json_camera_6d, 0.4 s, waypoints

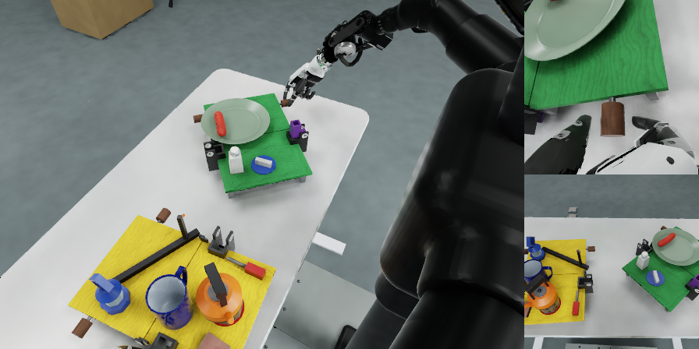R 77 -225 1088, -57 79 22, -24 -42 88, 39, tips -16 115 200, -17 170 214, -29 117 165, -49 121 160, -70 124 156. L -185 318 598, 38 12 92, -90 -17 40, 40, tips 20 100 206, 21 170 209, 30 114 157, 51 119 153, 72 124 149. Camera 697, 0 -64 -77
{"right": {"position": [0.077, -0.225, 1.088], "rotation": [-0.785, -0.451, -0.424, -0.236, -0.416, 0.878], "gripper": 0.039, "thumb": [-0.016, 0.115, 0.200], "index": [-0.017, 0.170, 0.214], "middle": [-0.029, 0.117, 0.165], "ring": [-0.049, 0.121, 0.160], "little": [-0.070, 0.124, 0.156]}, "left": {"position": [-0.185, 0.318, 0.598], "rotation": [-0.206, 0.978, -0.042, -0.900, -0.172, 0.401], "gripper": 0.040, "thumb": [0.020, 0.100, 0.206], "index": [0.021, 0.170, 0.209], "middle": [0.030, 0.114, 0.157], "ring": [0.051, 0.119, 0.153], "little": [0.072, 0.124, 0.149]}}

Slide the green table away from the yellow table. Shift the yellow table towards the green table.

{"right": {"position": [0.087, -0.239, 1.079], "rotation": [-0.791, -0.445, -0.420, -0.234, -0.414, 0.879], "gripper": 0.046, "thumb": [-0.016, 0.116, 0.200], "index": [-0.017, 0.170, 0.214], "middle": [-0.029, 0.117, 0.165], "ring": [-0.049, 0.121, 0.160], "little": [-0.070, 0.124, 0.156]}, "left": {"position": [-0.189, 0.300, 0.612], "rotation": [-0.264, 0.964, -0.027, -0.868, -0.225, 0.443], "gripper": 0.000, "thumb": [0.019, 0.099, 0.206], "index": [0.021, 0.170, 0.209], "middle": [0.030, 0.114, 0.157], "ring": [0.051, 0.119, 0.153], "little": [0.072, 0.124, 0.149]}}
